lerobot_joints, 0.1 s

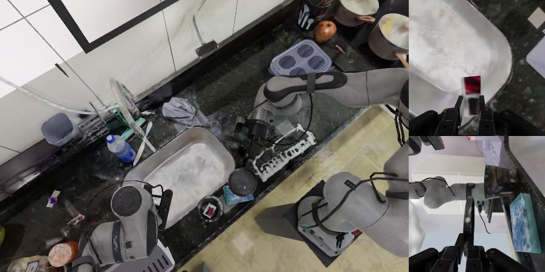R joints 99 -69 -122 -129 1 98 -39, 299 -196 125, -56 82 -3, 2 -3 -100, 10. L joints -4 1 -13 -152 13 155 109, 418 186 96, 7 6 -100, -66 75 0, 24. Camera 254 44 1027, 25 -19 -95, -61 -80 0
{"right_j1.pos": 99.3, "right_j2.pos": -69.3, "right_j3.pos": -122.3, "right_j4.pos": -128.5, "right_j5.pos": 1.1, "right_j6.pos": 97.7, "right_j7.pos": -38.6, "right_grip.pos": 11, "left_j1.pos": -4.1, "left_j2.pos": 0.6, "left_j3.pos": -13.3, "left_j4.pos": -152.0, "left_j5.pos": 12.5, "left_j6.pos": 155.2, "left_j7.pos": 109.2, "left_grip.pos": 27}

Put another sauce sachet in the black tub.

{"right_j1.pos": 99.3, "right_j2.pos": -69.3, "right_j3.pos": -122.3, "right_j4.pos": -128.5, "right_j5.pos": 1.1, "right_j6.pos": 97.7, "right_j7.pos": -38.6, "right_grip.pos": 0, "left_j1.pos": -6.9, "left_j2.pos": -4.3, "left_j3.pos": -15.9, "left_j4.pos": -154.8, "left_j5.pos": 7.4, "left_j6.pos": 153.2, "left_j7.pos": 105.3, "left_grip.pos": 1}
